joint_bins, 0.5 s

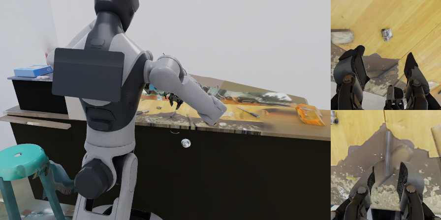R joints -58 -42 59 -121 -38 53 77, 424 -200 75, 46 16 -87, -10 -97 -23, 35. L joints 138 95 -130 -76 -156 38 17, 511 -14 147, 30 -9 -95, 75 -59 29, 55. Camera -807 -442 554, 90 23 -37, 24 -97 -1

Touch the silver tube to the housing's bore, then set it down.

131 127 119 137 139 132 122 72 168 150 123 177 94 135 167 113
